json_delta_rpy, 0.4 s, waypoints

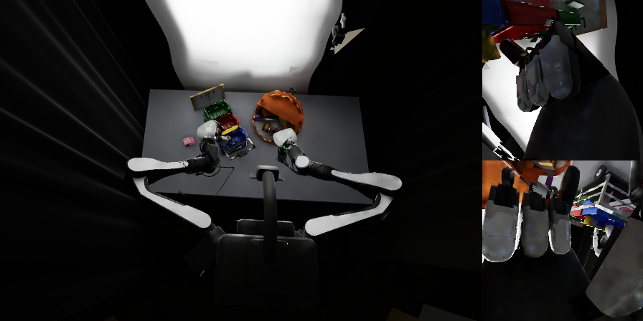R 380 -112 121, -7 38 -92, -98 -18 0, 53, tips 29 115 76, 32 37 83, 25 75 10, 40 75 -2, 55 74 -17. L 449 146 133, 51 -79 -33, 84 54 1, 35, tips 34 -104 70, 35 -44 72, 16 -73 11, 30 -72 -4, 44 -72 -18. Camera -34 59 1192, 31 0 -95, 5 -100 2

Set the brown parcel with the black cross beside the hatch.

{"right": {"position": {"x": 60.9, "y": -0.6, "z": -10.1}, "rotation": {"roll": -1.7, "pitch": 0.1, "yaw": -25.7}, "grip": 0.55, "thumb": {"thumb_x": 0.1, "thumb_y": -0.6, "thumb_z": 0.0}, "index": {"index_x": 0.1, "index_y": 0.9, "index_z": -0.2}}, "left": {"position": {"x": 2.2, "y": 0.8, "z": 41.9}, "rotation": {"roll": 1.0, "pitch": -4.8, "yaw": -10.9}, "grip": 0.43, "thumb": {"thumb_x": 0.0, "thumb_y": 0.2, "thumb_z": 0.0}, "index": {"index_x": 0.0, "index_y": -0.4, "index_z": -0.2}}}
